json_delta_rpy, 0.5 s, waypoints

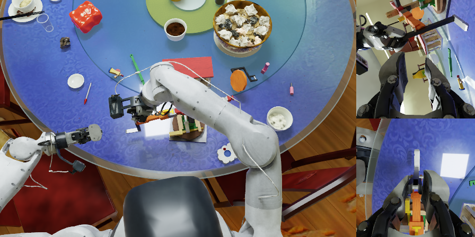R 424 147 203, -10 49 -86, 98 19 -1, 17. L 366 266 192, 30 -93 -22, 17 27 -95, 26. Camera 58 -22 1139, 36 1 -93, 1 -100 -1

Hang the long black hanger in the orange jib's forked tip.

{"right": {"position": {"x": 1.6, "y": -10.3, "z": -4.9}, "rotation": {"roll": -0.1, "pitch": -0.1, "yaw": 0.1}, "grip": 0.00}, "left": {"grip": 0.21}}
